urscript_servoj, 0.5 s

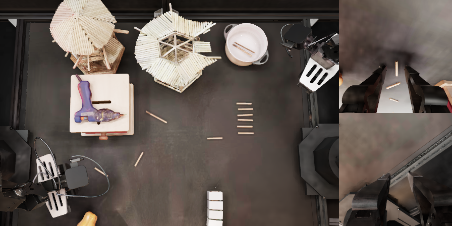R joints -64 -17 42 -1 65 -23, 215 -370 106, -2 -2 -100, 76 -65 -1, 25. L joints -25 -13 66 34 29 -70, -45 252 13, 11 -32 -94, 95 31 1, 32. Camera -2 -3 871, 16 -1 -99, -1 -100 1
servoj([-1.1109, -0.2994, 0.7372, -0.0212, 1.1288, -0.4073]) # right
rq_move(146) # right
servoj([-0.4292, -0.2326, 1.1457, 0.5935, 0.5039, -1.2166]) # left
rq_move(118) # left

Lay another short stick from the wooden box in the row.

rq_move(142) # right
servoj([-0.4323, -0.2326, 1.1457, 0.6089, 0.4990, -1.2280]) # left
rq_move(255) # left
